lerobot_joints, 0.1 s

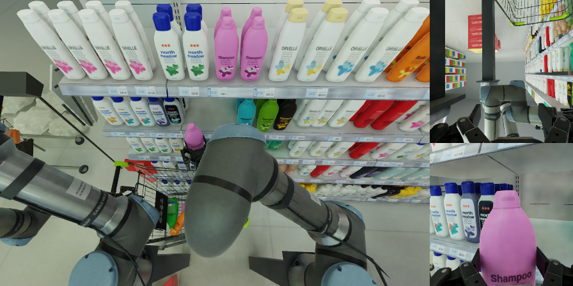R joints -17 -143 -124 76 39 9, 484 120 97, 92 37 -12, 37 -93 -2, 78. L joints -20 -125 -131 -94 78 -2, 209 332 -9, -13 -98 -16, 99 -13 0, 87. Camera 68 2 755, 52 4 -85, 4 -100 -2
{"right_j1.pos": -16.8, "right_j2.pos": -143.3, "right_j3.pos": -123.6, "right_j4.pos": 75.9, "right_j5.pos": 39.4, "right_j6.pos": 9.4, "right_grip.pos": 89, "left_j1.pos": -19.6, "left_j2.pos": -125.5, "left_j3.pos": -130.9, "left_j4.pos": -94.5, "left_j5.pos": 78.2, "left_j6.pos": -2.1, "left_grip.pos": 100}

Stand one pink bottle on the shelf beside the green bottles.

{"right_j1.pos": -20.4, "right_j2.pos": -138.1, "right_j3.pos": -124.2, "right_j4.pos": 68.6, "right_j5.pos": 24.2, "right_j6.pos": 12.2, "right_grip.pos": 43, "left_j1.pos": -19.6, "left_j2.pos": -125.5, "left_j3.pos": -130.9, "left_j4.pos": -94.4, "left_j5.pos": 78.2, "left_j6.pos": -2.1, "left_grip.pos": 100}
